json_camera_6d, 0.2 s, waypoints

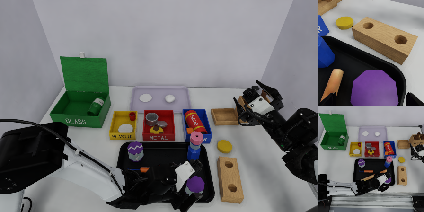R 276 -41 623, -35 -74 57, -71 61 35, 77. L 103 251 643, 76 12 64, 46 59 -66, 86. Camera 677, 1 -75 -66
{"right": {"position": [0.276, -0.041, 0.623], "rotation": [0.606, 0.287, 0.742, -0.715, 0.606, 0.350], "gripper": 0.077}, "left": {"position": [0.103, 0.251, 0.643], "rotation": [0.456, -0.796, -0.398, 0.461, 0.594, -0.660], "gripper": 0.086}}

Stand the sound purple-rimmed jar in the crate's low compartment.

{"right": {"position": [0.276, -0.041, 0.623], "rotation": [0.606, 0.286, 0.743, -0.714, 0.607, 0.349], "gripper": 0.077}, "left": {"position": [0.117, 0.260, 0.660], "rotation": [0.448, -0.793, -0.413, 0.443, 0.598, -0.668], "gripper": 0.086}}
